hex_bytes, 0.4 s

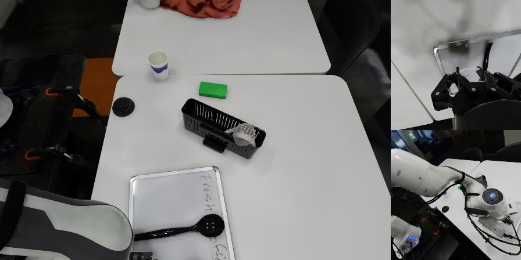R -107 598 -87, 21 97 14, 0 -14 99, 57. Camera 666, -1 89 45, 100 1 0

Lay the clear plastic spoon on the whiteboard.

8337ED8D97FD7F9806CD7
